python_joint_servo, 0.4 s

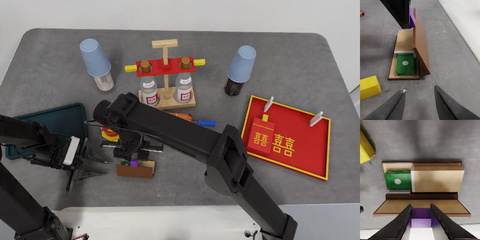R joints 59 136 125 -81 -10 65, 208 104 74, -20 5 -98, -11 -99 -3, 20. L joints 17 112 43 -60 56 135, 194 208 33, -10 -90 -42, -99 10 2, 31. Camera -2 -12 747, 46 -3 -89, -1 -100 3
right.servo_j([1.033, 2.377, 2.183, -1.408, -0.167, 1.135])
right.gripper.move(0.020)
left.servo_j([0.299, 1.950, 0.758, -1.046, 0.979, 2.356])
left.gripper.move(0.031)

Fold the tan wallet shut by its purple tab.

right.servo_j([1.002, 2.443, 2.129, -1.297, -0.123, 1.089])
right.gripper.move(0.015)
left.servo_j([0.303, 1.947, 0.766, -1.052, 1.016, 2.362])
